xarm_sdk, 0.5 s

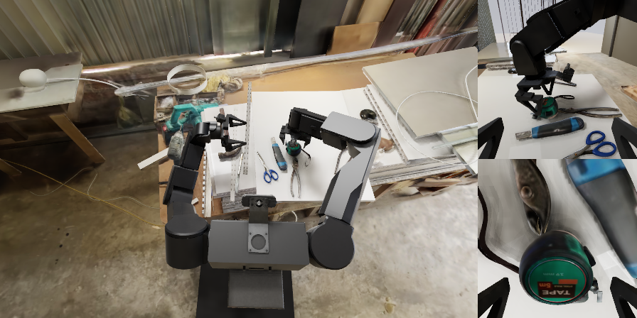R 502 -194 291, -19 -4 -98, 28 96 -9, 89. L 460 39 426, 0 -100 0, -100 0 0, 99. Camera -165 50 1281, 51 1 -86, 2 -100 0
right.set_servo_cartesian([501.6, -194.2, 291.3, -174.6, -9.6, 163.0])
right.set_gripper_position(760)
left.set_servo_cartesian([460.0, 39.1, 426.2, -111.7, -89.8, -158.3])
left.set_gripper_position(841)

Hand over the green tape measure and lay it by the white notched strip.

right.set_servo_cartesian([492.1, -196.5, 272.0, -174.7, -10.5, 163.3])
right.set_gripper_position(759)
left.set_servo_cartesian([460.1, 39.1, 426.2, -110.1, -89.7, -159.8])
